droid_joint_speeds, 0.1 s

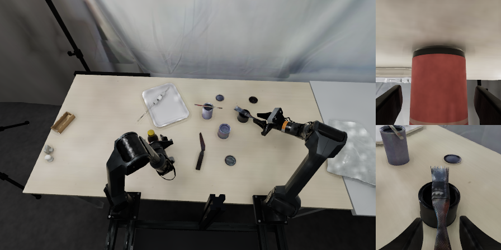R joints -27 128 -61 -95 -64 28, 427 -302 65, 54 73 -42, 82 -57 7, 35. L joints -56 109 -27 95 58 16, 292 218 45, 78 33 -53, -38 93 1, 75. Camera -148 30 931, 52 2 -86, 4 -100 0

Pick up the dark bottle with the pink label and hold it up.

[0.00, 0.00, 0.00, 0.00, 0.00, 0.00, 0.64, -0.01, 0.01, 0.00, 0.00, 0.01, -0.01, 0.26]
